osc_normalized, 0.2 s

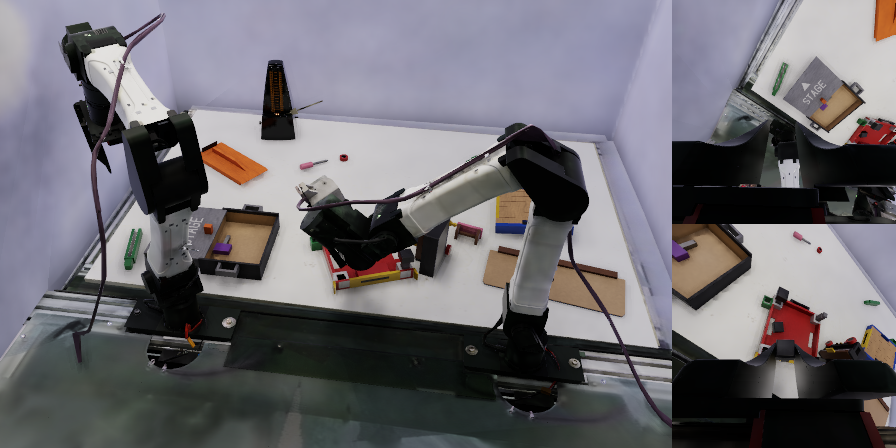R 148 24 109, 84 33 -44, 51 -76 40, 25. L 160 448 245, 33 24 -91, 60 -80 0, 40. Camera -714 -79 863, 77 11 -63, 14 -99 0

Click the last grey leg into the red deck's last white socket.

[-0.033, 0.011, -0.044, 0.204, -0.028, -0.037, 0.78, 0.000, 0.000, 0.000, 0.000, 0.000, 0.000, 0.11]
